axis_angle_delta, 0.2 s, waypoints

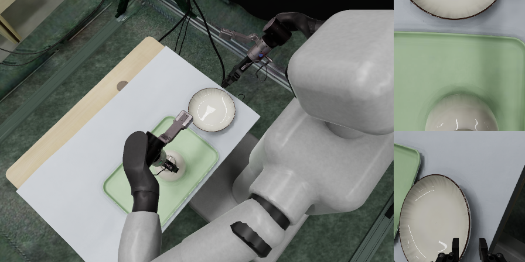R 334 -171 62, 22 68 -70, 37 -72 -58, 25. L 287 207 85, -5 -13 -99, -99 -9 6, 55. Camera 79 296 1100, 19 -23 -95, -75 -66 0

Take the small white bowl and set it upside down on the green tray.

right position: 0.0 0.0 0.0; rotation: -0.81 -0.25 0.54 0.1; gripper: 2.6
left position: 1.2 2.6 0.4; rotation: 0.87 -0.49 -0.07 6.0; gripper: 1.5
